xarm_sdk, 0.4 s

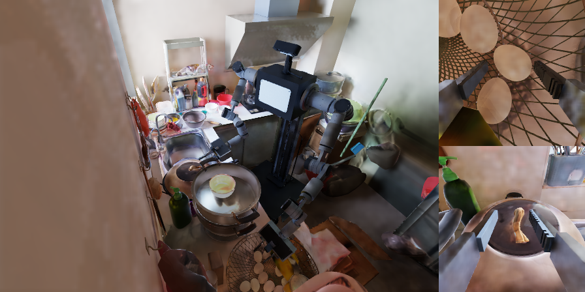R 569 -100 224, 92 -24 -32, -27 -96 -7, 40. L 640 456 31, 44 -23 -87, -2 -97 25, 59. Camera 1115 711 1113, -50 -60 -62, -76 64 0
right.set_servo_cartesian([568.9, -100.1, 224.0, -168.3, -71.1, -26.8])
right.set_gripper_position(365)
left.set_servo_cartesian([639.8, 456.3, 31.0, 164.0, -25.3, 5.6])
left.set_gripper_position(544)

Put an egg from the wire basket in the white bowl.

right.set_servo_cartesian([568.9, -100.1, 223.9, -168.7, -71.0, -26.5])
right.set_gripper_position(368)
left.set_servo_cartesian([645.3, 454.1, 25.1, 163.9, -25.5, 5.7])
left.set_gripper_position(542)
